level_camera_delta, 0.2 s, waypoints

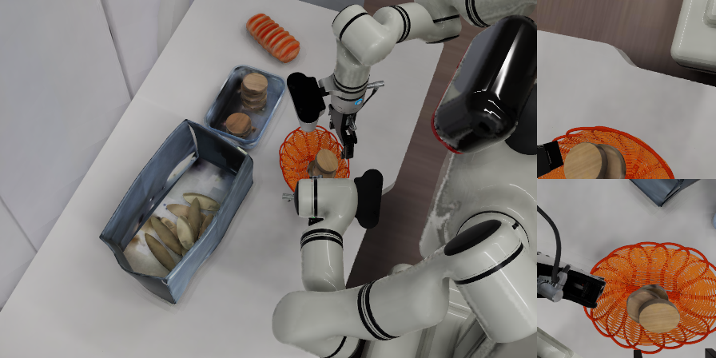R 132 1103 755, 0 100 9, -27 -9 96, 60. L 89 1188 661, 5 88 47, -10 47 -88, 6. Camera 1227, 0 86 52, 100 0 0

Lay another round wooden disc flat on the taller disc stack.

R497507500501501499501 L500500500500500500494
